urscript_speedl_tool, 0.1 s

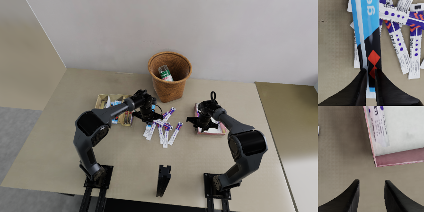R 246 829 406, 1 100 -2, 96 -2 -28, 28. L -33 810 435, 9 100 1, 98 -8 -16, 9. Camera 926, 2 83 56, 100 -3 0

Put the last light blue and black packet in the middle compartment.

speedl(in_tool([-0.056, -0.237, 0.065, -0.02, 0.00, 0.40]), a=5) # right
rq_move(185) # right
speedl(in_tool([0.043, -0.301, -0.016, 0.11, -0.03, -0.15]), a=5) # left
rq_move(255) # left
